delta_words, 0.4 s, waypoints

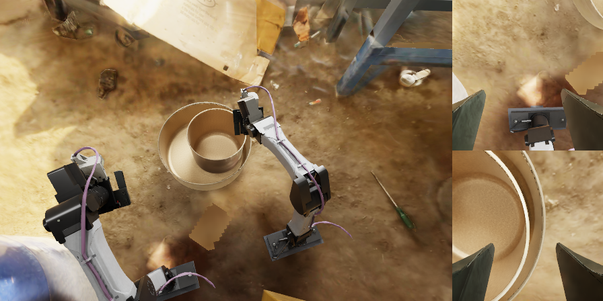R 84 874 499, -10 77 63, 99 2 13, 69. L -346 727 159, -14 88 46, 96 0 29, 87. Camera 1114, 0 91 41, 100 0 0

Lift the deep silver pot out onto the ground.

R right 1 down 9 cw 1 tipright 1 close 1
